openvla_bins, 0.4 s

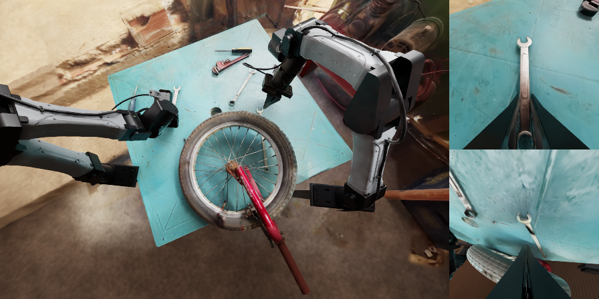R 153 -166 618, -31 56 77, 93 35 12, 0. L -217 -157 682, 9 -51 86, 99 9 -5, 18. Camera 632, -5 -24 -97

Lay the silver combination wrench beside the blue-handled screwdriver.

128 128 128 129 128 128 0 128 128 128 127 128 128 98
